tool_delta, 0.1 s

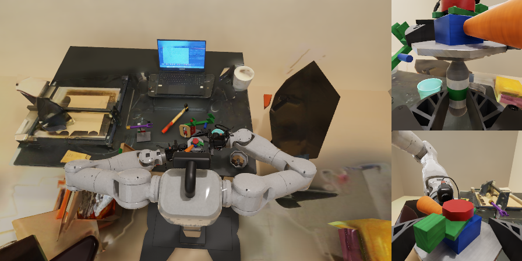R 3 998 497, -99 9 -6, -6 0 100, 84. L 1 1058 496, 94 14 31, 31 0 -95, 26. Camera 1261, 1 86 50, 100 -1 0

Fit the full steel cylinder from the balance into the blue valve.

R498495500484500502459 L499508499526501495474
